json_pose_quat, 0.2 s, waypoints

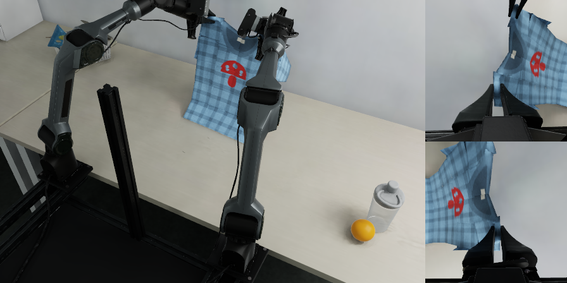R 552 -103 323, 72 40 -57, 67 -16 73, 12. L 543 93 342, 75 -41 -52, -64 -21 -74, 12. Camera -550 -531 955, 64 36 -67, 49 -87 0
{"right": {"position": [0.552, -0.103, 0.323], "rotation": [0.133, 0.620, 0.634, 0.442], "gripper": 0.012}, "left": {"position": [0.543, 0.093, 0.342], "rotation": [0.132, -0.622, 0.612, -0.470], "gripper": 0.012}}

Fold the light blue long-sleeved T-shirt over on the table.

{"right": {"position": [0.582, -0.101, 0.371], "rotation": [0.182, 0.583, 0.614, 0.500], "gripper": 0.000}, "left": {"position": [0.578, 0.095, 0.373], "rotation": [0.177, -0.595, 0.594, -0.512], "gripper": 0.000}}
